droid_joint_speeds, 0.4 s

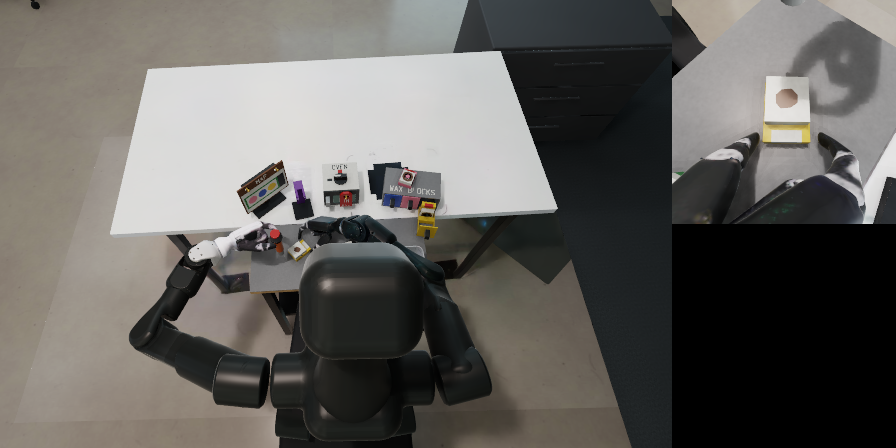R joints -55 -7 51 33 -10 3 31, 442 120 17, -39 50 -77, 76 65 3, 54, tips 0 86 170, 0 156 180, -12 94 122, -29 102 125, -46 106 121. L joints -29 55 -36 6 -54 -4 -37, 387 191 169, -43 -90 -2, 90 -43 2, 22, tips -2 107 157, -2 156 162, 11 110 106, 31 106 108, 49 108 108. Camera -92 20 1174, 46 0 -89, -2 -100 -1

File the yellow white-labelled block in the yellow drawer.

[0.01, 0.00, 0.00, 0.01, -0.01, -0.01, -0.01, 0.34, 0.000, 0.000, 0.000, 0.000, 0.000, 0.000, 0.000, 0.000, 0.000, 0.000, 0.000, 0.000, 0.000, 0.000, 0.000, 0.00, 0.00, 0.00, 0.00, 0.00, 0.00, 0.00, 1.00, 0.000, 0.000, 0.000, 0.000, 0.000, 0.000, 0.000, 0.000, 0.000, 0.000, 0.000, 0.000, 0.000, 0.000, 0.000]
